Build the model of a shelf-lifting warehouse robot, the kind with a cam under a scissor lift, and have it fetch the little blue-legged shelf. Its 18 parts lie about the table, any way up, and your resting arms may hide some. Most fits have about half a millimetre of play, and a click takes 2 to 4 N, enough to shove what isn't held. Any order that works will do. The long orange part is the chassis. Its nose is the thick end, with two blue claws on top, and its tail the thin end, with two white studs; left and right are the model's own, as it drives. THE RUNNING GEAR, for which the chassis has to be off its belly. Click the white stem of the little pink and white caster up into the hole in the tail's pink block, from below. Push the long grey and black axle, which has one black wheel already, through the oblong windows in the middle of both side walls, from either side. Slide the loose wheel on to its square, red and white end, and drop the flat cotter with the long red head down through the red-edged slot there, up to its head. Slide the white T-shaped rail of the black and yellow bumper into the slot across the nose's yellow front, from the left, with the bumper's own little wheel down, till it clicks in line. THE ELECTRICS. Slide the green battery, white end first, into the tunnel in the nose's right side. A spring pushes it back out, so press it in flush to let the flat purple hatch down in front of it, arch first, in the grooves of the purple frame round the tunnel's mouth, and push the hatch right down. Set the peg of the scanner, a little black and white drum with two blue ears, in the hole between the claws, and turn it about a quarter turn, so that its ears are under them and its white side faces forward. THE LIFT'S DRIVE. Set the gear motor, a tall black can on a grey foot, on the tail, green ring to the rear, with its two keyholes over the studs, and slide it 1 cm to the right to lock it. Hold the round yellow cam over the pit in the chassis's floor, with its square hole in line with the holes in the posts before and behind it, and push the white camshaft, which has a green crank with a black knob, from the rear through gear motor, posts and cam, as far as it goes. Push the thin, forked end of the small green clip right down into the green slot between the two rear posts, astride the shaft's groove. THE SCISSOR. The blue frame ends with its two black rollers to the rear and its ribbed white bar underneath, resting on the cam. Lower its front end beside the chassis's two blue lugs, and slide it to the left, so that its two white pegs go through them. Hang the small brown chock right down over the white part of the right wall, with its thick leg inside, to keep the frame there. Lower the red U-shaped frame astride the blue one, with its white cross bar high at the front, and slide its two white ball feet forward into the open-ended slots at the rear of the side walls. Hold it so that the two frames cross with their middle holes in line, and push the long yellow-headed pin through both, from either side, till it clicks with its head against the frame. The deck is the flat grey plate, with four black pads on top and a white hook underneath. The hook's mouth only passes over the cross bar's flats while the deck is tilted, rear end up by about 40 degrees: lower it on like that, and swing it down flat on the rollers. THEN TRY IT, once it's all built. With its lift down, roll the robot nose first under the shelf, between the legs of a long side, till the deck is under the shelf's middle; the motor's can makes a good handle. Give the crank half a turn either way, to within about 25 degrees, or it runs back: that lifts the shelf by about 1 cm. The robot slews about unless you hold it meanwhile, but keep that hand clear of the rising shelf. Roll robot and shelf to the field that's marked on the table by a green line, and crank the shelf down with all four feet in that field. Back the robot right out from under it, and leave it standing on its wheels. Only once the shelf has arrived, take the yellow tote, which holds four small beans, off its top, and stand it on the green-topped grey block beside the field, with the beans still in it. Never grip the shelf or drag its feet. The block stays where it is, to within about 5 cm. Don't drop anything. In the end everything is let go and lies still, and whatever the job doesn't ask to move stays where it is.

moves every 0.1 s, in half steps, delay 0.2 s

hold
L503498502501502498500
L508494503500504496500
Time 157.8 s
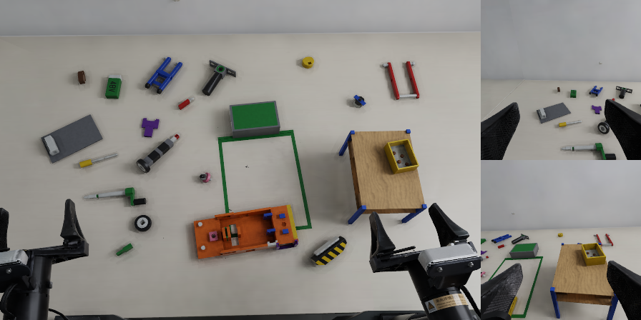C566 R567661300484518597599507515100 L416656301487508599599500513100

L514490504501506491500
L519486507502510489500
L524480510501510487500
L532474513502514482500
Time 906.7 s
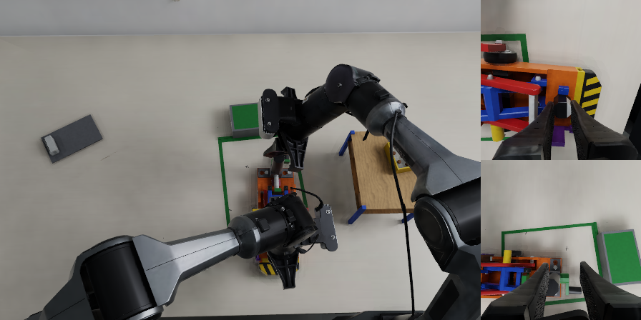C566 R512679340449586499497500600037 L518700292502600501512501401020

L513504501499486502490
L515504502498486503490
L512504503499488502490
L511504502499488502490
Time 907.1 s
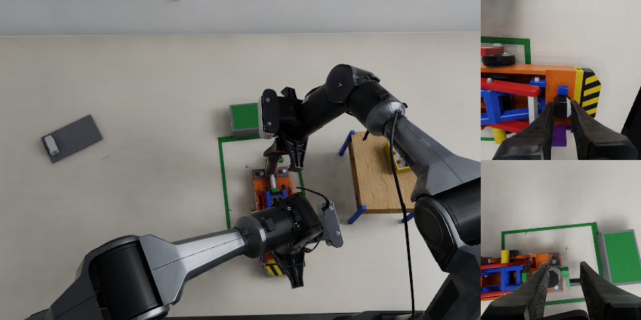C566 R512679340449586499497500600037 L520700292501600501519500402020

L504506500499492502490
L502504501
L500506500
L500506500
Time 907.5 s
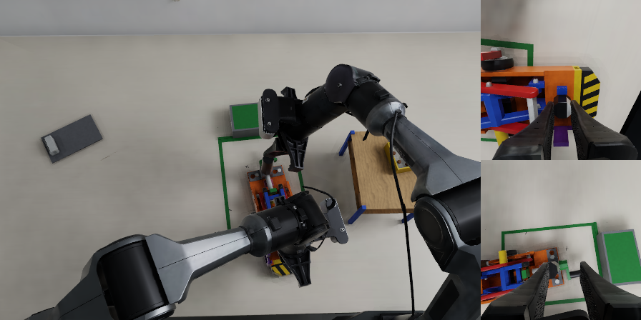C566 R512679340449586499497500600037 L522700293501600501524500403020

L500504500
L499504502
L497506501
L497504501
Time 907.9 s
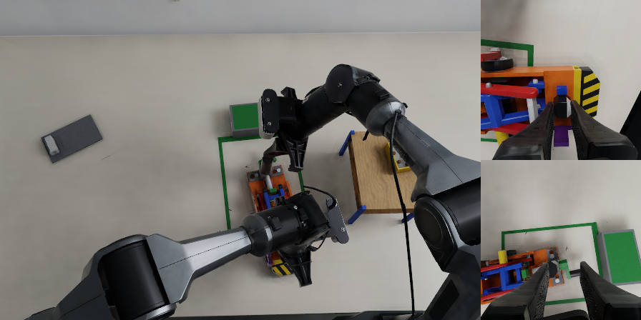C566 R512679340449586499497500600037 L522700293501600501524500403020

L498504499
L498504499
L496504500
L496504500
L497504498
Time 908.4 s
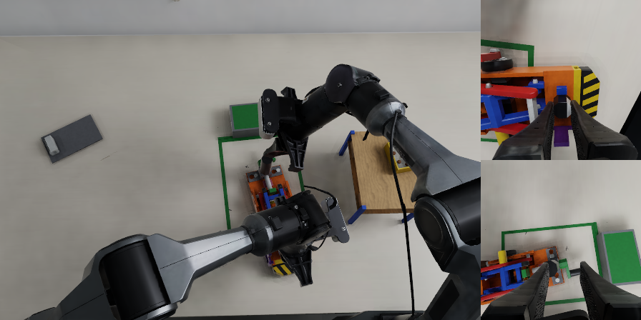C566 R512679340449586499497500600037 L522700293501600501524500403020

L497504498
L498504499
L497504501
L498502499
L498502499
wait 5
L500500500
L500496500
L500496500500500500514
L501496498500500500513
L501496498500500500511
L504488500
L508482503
L508480503
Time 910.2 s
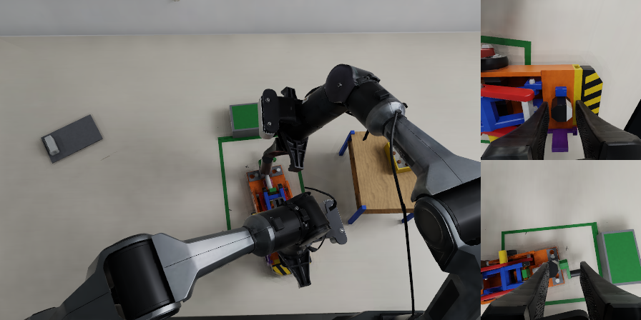C566 R512679340449586499497500600037 L521702292499600500525500403032

L508476503
L507472504
L507448504
L509426505501500494500
L501416503504498490500
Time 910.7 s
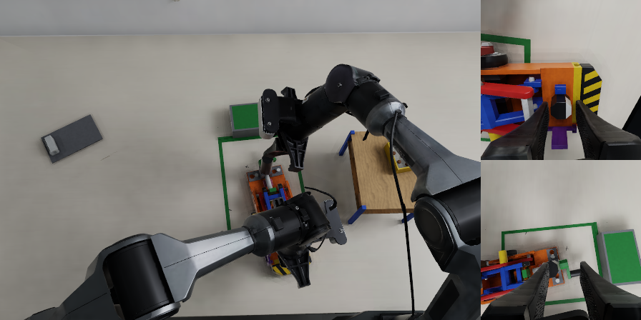C566 R512679340449586499497500600037 L521701292498600499524500403032

L492418502506496487500
L476408501506494483500
L459400498507490481500
L441388492508488476505
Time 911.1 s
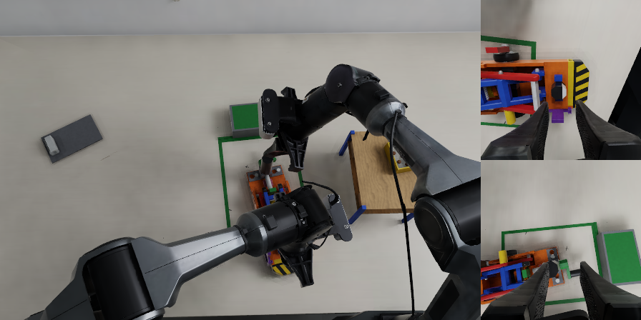C566 R512679340449586499497500600037 L521690291502600501524500403032

L432382488509486475505
L425392491507480474507
L422404497505474473505
L432434515499464478500
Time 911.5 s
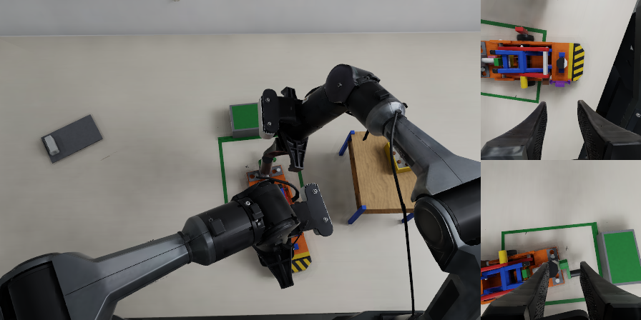C566 R512679340449586499497500600037 L511673290512599506530502405038

L446458530495456481500
L458480545491452485500
L465492549490452486500
L470494552490452486505
